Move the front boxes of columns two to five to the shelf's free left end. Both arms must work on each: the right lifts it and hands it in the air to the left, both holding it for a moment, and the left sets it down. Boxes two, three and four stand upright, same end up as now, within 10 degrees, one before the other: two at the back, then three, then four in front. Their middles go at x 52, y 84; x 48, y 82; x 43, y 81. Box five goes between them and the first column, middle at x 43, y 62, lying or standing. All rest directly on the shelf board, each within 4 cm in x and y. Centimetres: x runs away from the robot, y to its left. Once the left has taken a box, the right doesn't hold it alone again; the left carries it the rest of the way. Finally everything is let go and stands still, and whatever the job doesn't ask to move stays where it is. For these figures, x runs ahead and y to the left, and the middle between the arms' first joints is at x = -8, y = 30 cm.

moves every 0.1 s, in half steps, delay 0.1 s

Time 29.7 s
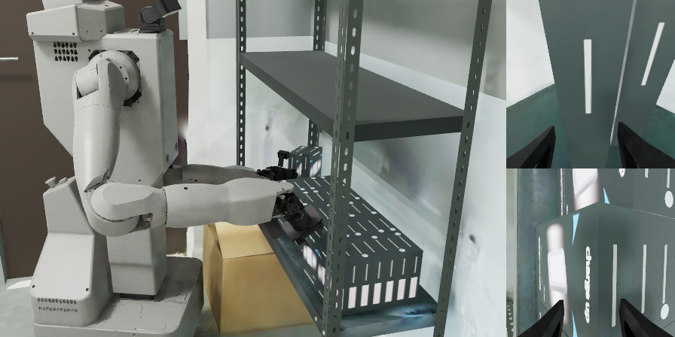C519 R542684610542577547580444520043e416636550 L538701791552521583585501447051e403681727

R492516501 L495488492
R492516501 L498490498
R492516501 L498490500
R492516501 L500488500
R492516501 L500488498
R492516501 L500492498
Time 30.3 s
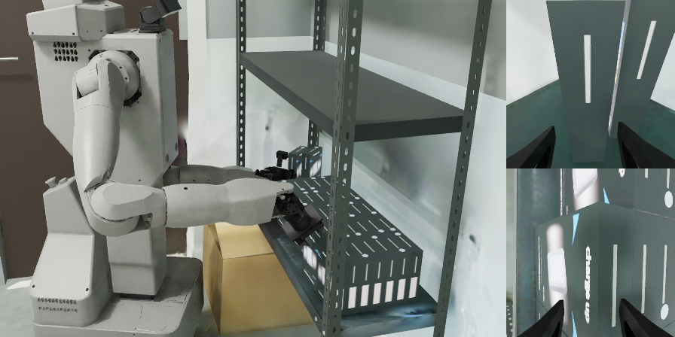C519 R542684610542577548580444520043e416636550 L537700789552521583585501447051e402681726

R492516501 L500496498
R492516501
R492516501
R479524496501502494500 L487496487502506500521
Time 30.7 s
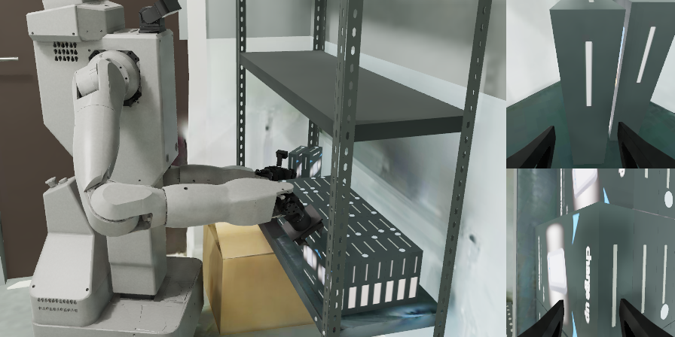C519 R542684610542577548580444520043e415636550 L537699789552521583585501447051e401681725

R467534493504502483500 L473496477504512502521
R443540494505500475500 L453498459504522504511
R434538487504498477500 L438500450506528503500
R443536490503496488500 L453502471504518502500
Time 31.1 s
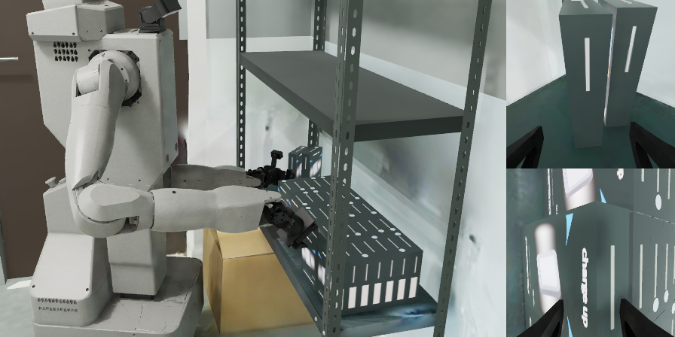C519 R540684609557565550569429515044e407635548 L531697782560519577579501438070e392680726

R438536488503498488500 L447502471506520503500
R438532484502500482500 L441490452508528501500e401482557
R445532490503500486500 L456488460508522499500e423486554
R455508493 L442502462508524503500e414478557
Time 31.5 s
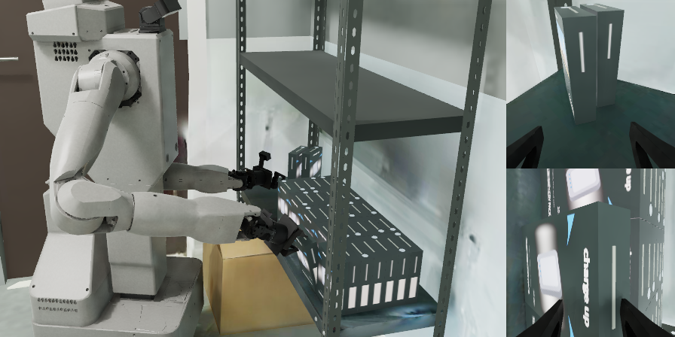C519 R532685607567552553555417511044e396631544 L522696773572516568568504427070e375678731

R467478493495498507500 L433500455509530505500
R481478496496498504507 L428486431508538501500
R496486498498498502507 L418496432511538505500
R514486503499500506505 L422498432513540505500e406448580
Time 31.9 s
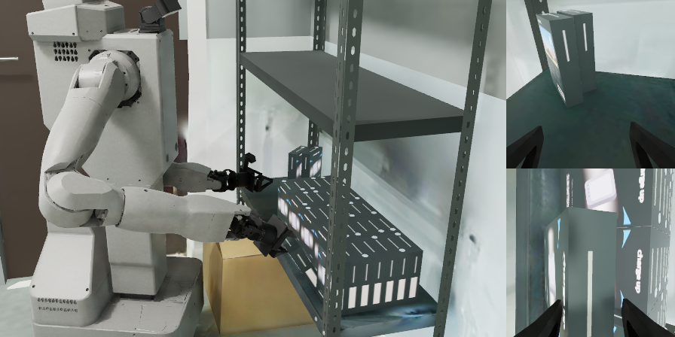C519 R525686606564556553558420515048e393626540 L510694762584514552552509415070e358672742

R525480507499500510500 L426498429513540505500e418446583
R525486509494500523500 L438492424510540503500
R519498508491500533500 L445492421510540503500
R521500508492500537500 L455494416510542503500
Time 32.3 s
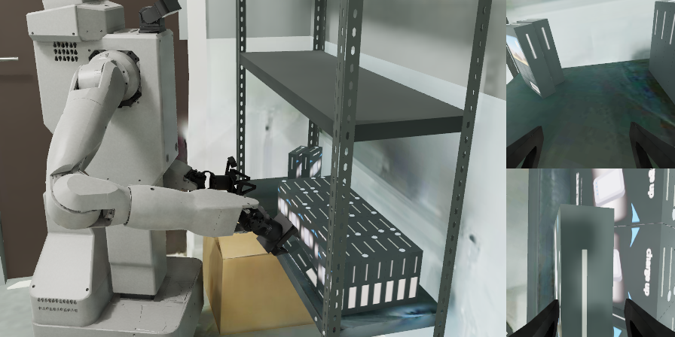C519 R527686606554567550569430518051e397628542 L497694746595513528526516405070e342663755

R523506512492502537500 L461492420512542501500
R526504513491502533500 L472494428510538501500
R526498515493500529500 L481496438508532501500
R519492510497500514470 L489496455506522501500e516492555
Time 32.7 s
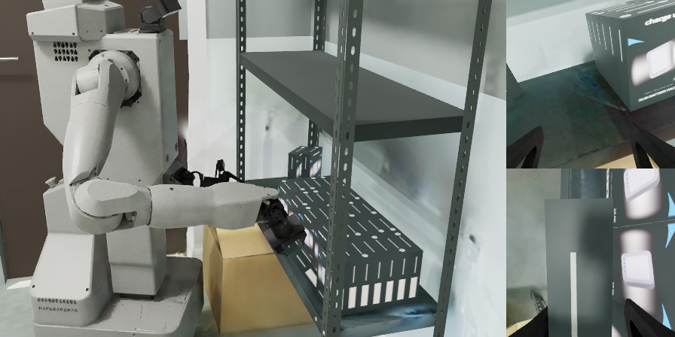C519 R528690607533584544586455522051e408633546 L490692730599513502499523403070e338657767

R515488505502500502470 L493496469504516502500e517496550
R502496504502500498483 L499498488504510500500
R498496500500500500485 L504498500
R500496500500500500485
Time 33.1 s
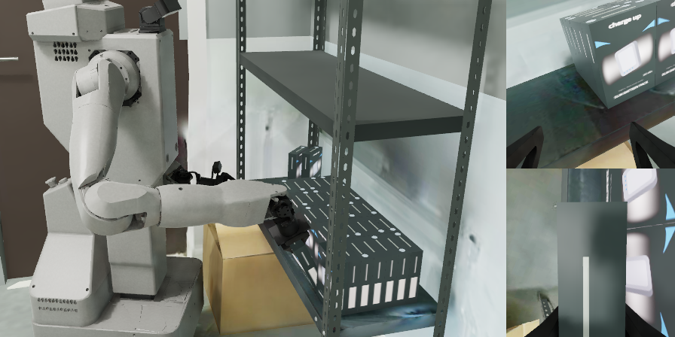C519 R530690608529585544588458523037e412634548 L488692724599514493489525404070e340656774

R500496500500500500485
R500494500
R500494500
hold
hold
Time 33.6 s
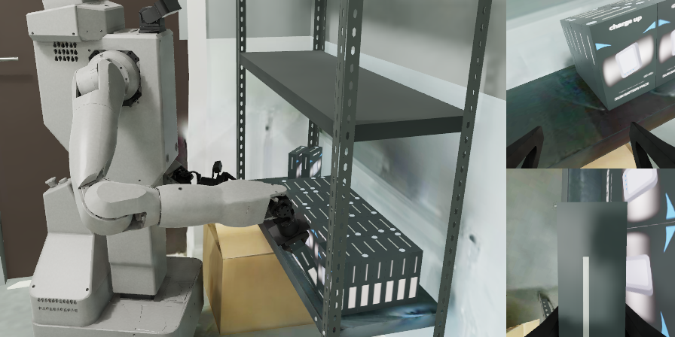C519 R530690608529585544588458523037e412634548 L488692724599514493489525404070e340656775

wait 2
R494486499 L499500492500504502500
R486474497 L497498486502508502500
R467462491 L496498476504514502500
R454456487 L495496468504518500500
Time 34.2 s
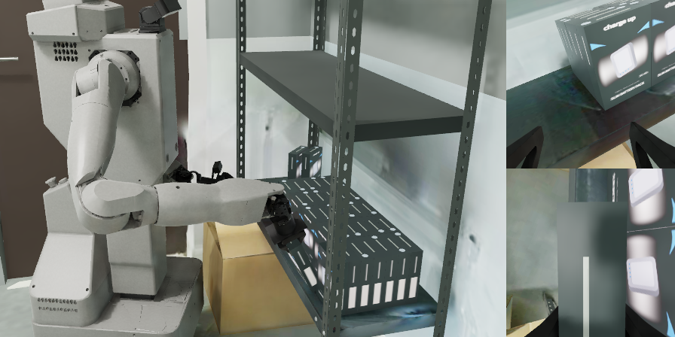C519 R526688608527586543589460523037e410632546 L488692722598515489486526404070e341656776

R443458514500492498490 L494496460506520501500e529498549
R438468543498482500490 L495496456506522501500e536500553
R453476587500474502490 L501492454506526499500
R470482620500468502490 L505494455506524499500
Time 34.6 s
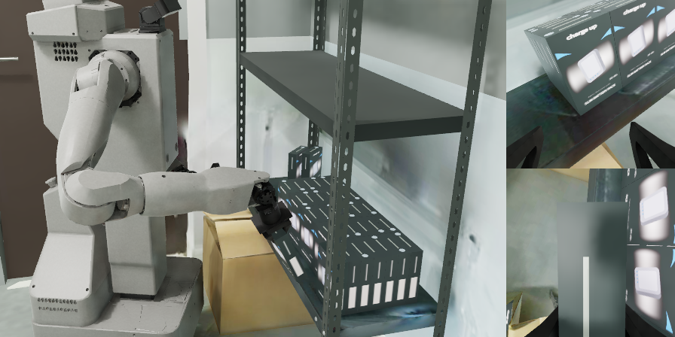C519 R515682611523587544588462530037e405626542 L486691713595516475471529409070e346656784

R490482632502466498490 L505494449506522501500
R494476637504466498490 L506494445506524501500
R494474631502466498490 L510492447506524499500
R493474629502466498490e567562565 L515492448506522499500
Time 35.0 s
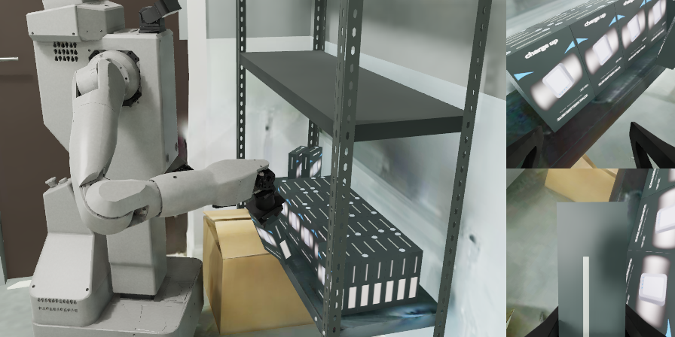C519 R509681635509588546580466550037e414635549 L487691703590518459456531416070e353658788

R492474634502468498490e568560573 L517496448506520499500
R488478638502468500490 L518496446506520499500
R489478624504470500490 L517498456506516499500
R493478605504474498490 L517498466504512500500
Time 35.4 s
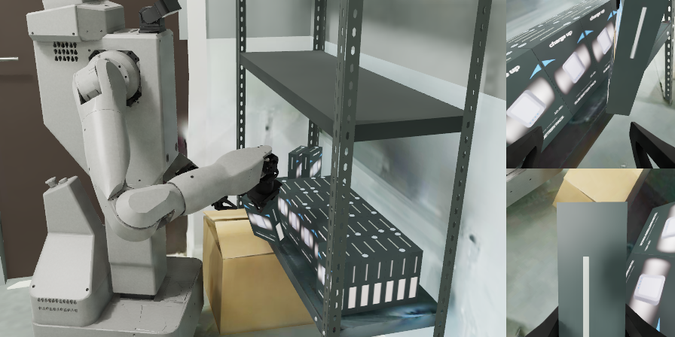C519 R505679659497589546567468567037e426645561 L490689691583520447444534425070e361662788

R491482569502486496490 L521504474502508500500
R481486546 L528510477
R479492526 L527508485500498500483
R480494520e504494496 L519502486500498500483
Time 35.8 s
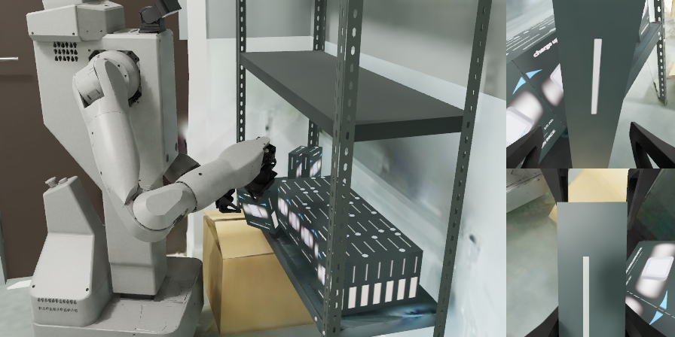C519 R501677672493589546560467573037e432649569 L494690687580520443440535428066e367666787

R491498511e505492493 L507502489500500500460
R505492506 L502504498500500502469
R506492499 L502502502500498500483
R506492499 L504500504500498500485
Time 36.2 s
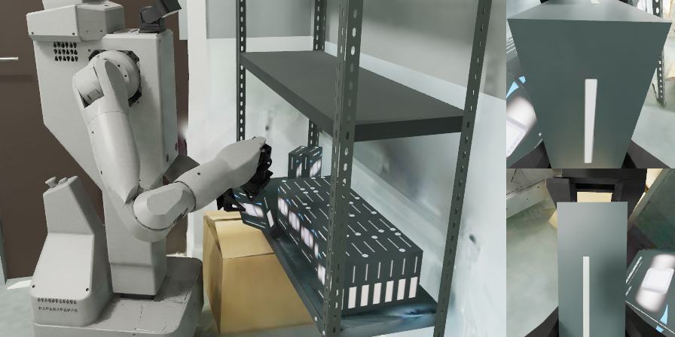C519 R498678674493588547560467572037e432649568 L495690684579520442439535429037e369667785

R506492499 L504500504500498500485
R506492499 L504500504500498500485
R506494499 L502502504
R504494500 L502502504
R504496500 L502504504
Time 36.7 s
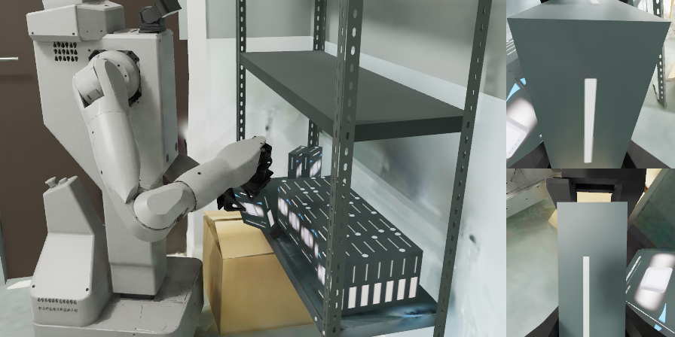C519 R499677674493588547560466572037e432648568 L495690684579520443440535428037e369667785

R504496500 L500504504
L500504504
L500504504
L502502502
L502502502
R500500500500500500519 L502502502
R500500500500500500519 L500504502
R500502500500500502515
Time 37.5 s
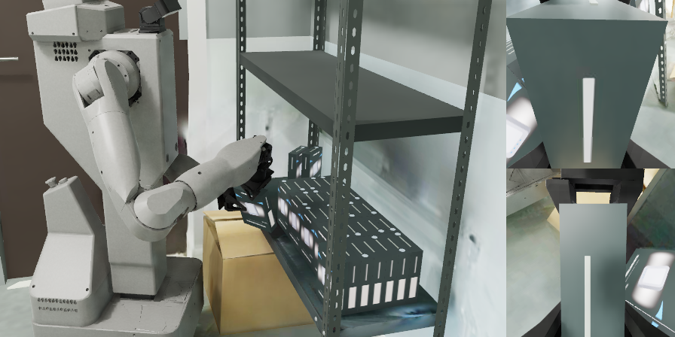C519 R500676674494588547560465572046e433648568 L496692685580522444440535428037e369667785

R492510501 L495482486496504496490
R492508501 L495478486496504496490
R494506501 L497488494
R496506502 L500496498
